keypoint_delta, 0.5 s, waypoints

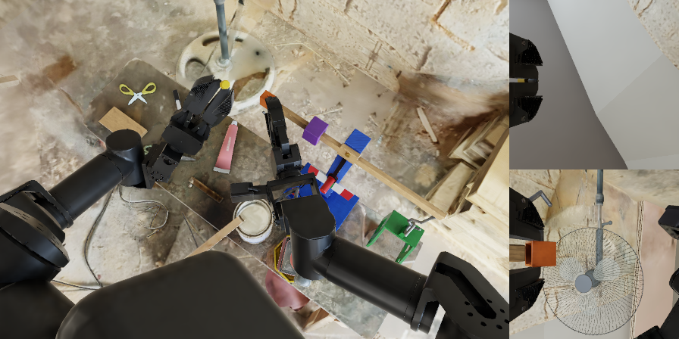R 36 647 399, -22 0 98, -1 -100 0, 32. L -63 508 351, 58 -78 25, -80 -48 35, 4. Camera 995, 0 93 36, 100 0 0

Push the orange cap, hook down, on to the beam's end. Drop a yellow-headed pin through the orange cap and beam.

R510501492499469500500533501 L499500500505502497497498500
